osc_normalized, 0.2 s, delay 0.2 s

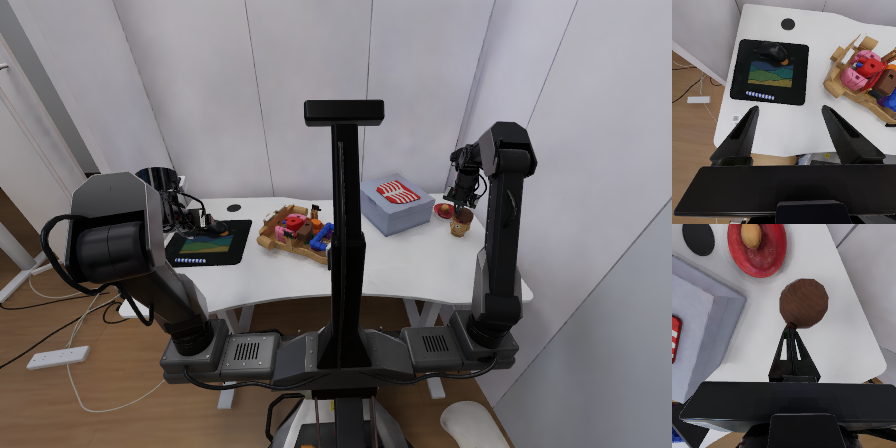R 425 -420 119, 29 -19 -94, -58 -81 -1, 0. L 235 381 224, 75 11 -66, 15 -99 1, 81. Camera -367 25 673, 79 -2 -61, -3 -100 0

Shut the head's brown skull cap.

[-0.001, 0.004, 0.007, 0.000, 0.000, 0.000, 1.00, 0.000, 0.000, 0.000, 0.000, 0.000, 0.000, -0.79]
